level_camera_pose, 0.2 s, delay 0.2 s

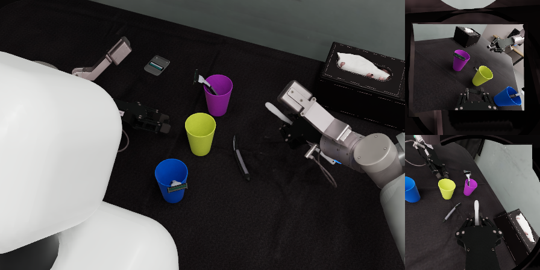R 162 813 648, -45 50 74, 66 -37 66, 12. L -86 884 695, 92 40 -5, 15 -46 -87, 39. Camera 938, 0 80 60, 100 0 0
R540703412455550574566463566012 L478721424592540495515454413039

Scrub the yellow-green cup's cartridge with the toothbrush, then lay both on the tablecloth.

R545711410467561572581480554000 L477727425588547500510481402000
